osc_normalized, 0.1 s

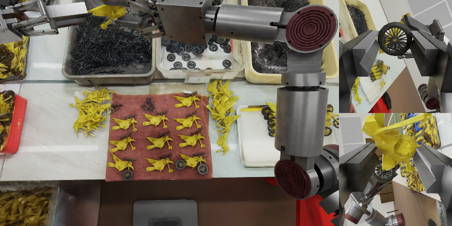R 617 74 475, 39 87 -29, -15 -25 -96, 39. L 599 140 485, 34 -92 -18, -39 -32 87, 35. Camera 282 -30 820, 31 -1 -95, -2 -100 0

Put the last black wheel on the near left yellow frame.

[-0.005, 0.000, 0.000, 0.000, 0.000, 0.000, 0.31, -0.005, 0.000, 0.003, -0.006, 0.000, 0.001, 0.25]
